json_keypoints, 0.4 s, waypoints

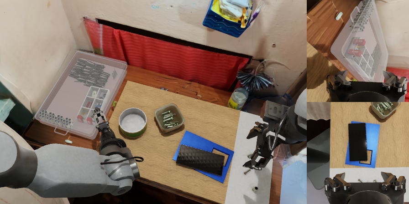R 289 -302 184, 10 14 -99, 84 -55 0, 89. L 568 99 83, 87 12 -47, 47 7 88, 88. Camera 123 27 896, 49 -14 -86, -27 -96 0
{"right": {"points": [277.5, -318.9, 302.4, 243.2, -271.9, 184.1, 334.9, -331.7, 184.4]}, "left": {"points": [463.7, 84.3, 140.1, 593.7, 103.0, 131.0, 543.1, 95.3, 35.7]}}

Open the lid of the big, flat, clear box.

{"right": {"points": [277.8, -319.2, 302.6, 243.3, -272.2, 184.3, 335.0, -331.9, 184.4]}, "left": {"points": [492.3, 88.9, 127.8, 622.5, 107.6, 119.0, 571.3, 99.8, 22.8]}}
